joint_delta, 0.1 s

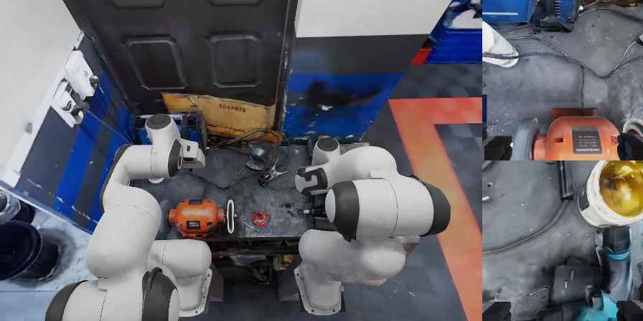R joints -20 -9 16 -165 -13 155 53, 343 -296 147, -2 -14 -99, 0 -99 14, 77. L joints 1 -39 0 -160 1 120 46, 322 267 319, -1 2 -100, 0 -100 -2, 78. Camera -143 24 1181, 50 1 -87, -1 -100 -2

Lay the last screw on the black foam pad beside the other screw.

R500503500503500500500501
